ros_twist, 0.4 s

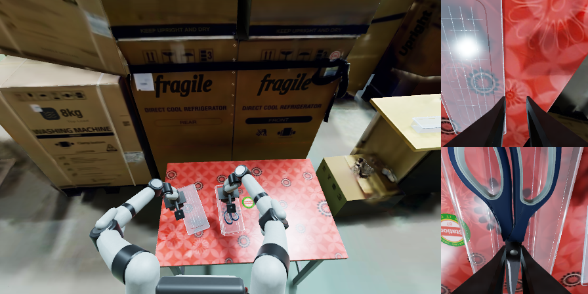R 503 -74 86, 0 -1 -100, -14 99 -1, 17. L 467 192 75, 0 3 -100, -39 92 2, 24. Camera -103 -41 1169, 68 1 -74, 1 -100 0

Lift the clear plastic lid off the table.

right_twist: {linear: {x: 0.002, y: 0.000, z: -0.082}, angular: {x: 0.00, y: -0.01, z: 0.00}}
right_gripper: {position: 0.000}
left_twist: {linear: {x: 0.001, y: 0.002, z: -0.071}, angular: {x: -0.01, y: -0.03, z: 0.00}}
left_gripper: {position: 0.023}
